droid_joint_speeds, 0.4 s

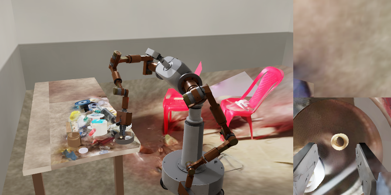R joints 53 101 -24 -63 93 54 85, 667 158 48, 21 31 -93, 20 -94 -27, 29. L joints 72 98 -93 -83 9 45 -15, 327 452 -430, 15 -2 -99, -2 -100 1, 84. Camera 1035 1696 884, -31 -89 -34, -94 33 0

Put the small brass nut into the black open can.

[0.26, -0.13, 0.21, -0.16, 0.12, 0.24, -0.02, 0.42, 0.00, 0.00, 0.00, 0.00, 0.00, 0.00, 0.00, 0.00]
